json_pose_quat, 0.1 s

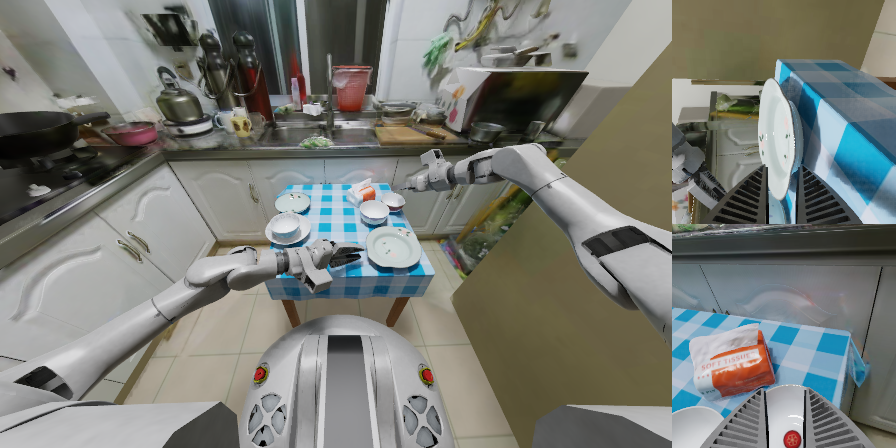R 736 -235 111, 67 41 -61, 43 -89 -13, 35. L 428 -48 59, 42 -85 -33, -15 30 -94, 27. Base. Head 0 42. Camera 41 25 535, 74 0 -67, 1 -100 1
{"right": {"position": [0.736, -0.235, 0.111], "rotation": [0.156, -0.882, -0.170, -0.412], "gripper": 0.035}, "left": {"position": [0.428, -0.048, 0.059], "rotation": [0.131, -0.185, 0.794, -0.564], "gripper": 0.027}, "base": [0.000, 0.000, 0.000], "head": [-0.001, 0.740]}

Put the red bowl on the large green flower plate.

{"right": {"position": [0.745, -0.251, 0.111], "rotation": [0.156, -0.886, -0.143, -0.412], "gripper": 0.036}, "left": {"position": [0.424, -0.044, 0.074], "rotation": [0.130, -0.183, 0.793, -0.567], "gripper": 0.028}}
